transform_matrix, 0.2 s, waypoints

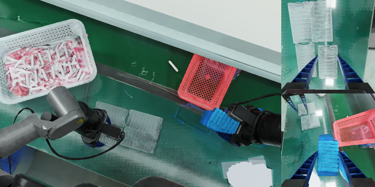R 412 -146 126, 8 58 -81, 99 -14 -1, 71. L 254 226 15, 2 -31 -95, -100 -6 0, 68. Camera 109 32 1129, 28 11 -95, 36 -93 0
right matrix: 0.120 0.990 0.080 0.412 0.803 -0.144 0.578 -0.146 0.583 -0.005 -0.812 0.126; gripper: 0.071
left matrix: 0.059 -0.998 0.022 0.254 -0.949 -0.063 -0.308 0.226 0.309 -0.002 -0.951 0.015; gripper: 0.068

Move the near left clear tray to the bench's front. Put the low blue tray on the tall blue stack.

right matrix: 0.197 0.970 0.142 0.470 0.782 -0.243 0.574 -0.209 0.591 -0.002 -0.806 0.094; gripper: 0.056
left matrix: 0.061 -0.998 0.022 0.253 -0.949 -0.064 -0.309 0.226 0.310 -0.002 -0.951 0.015; gripper: 0.060
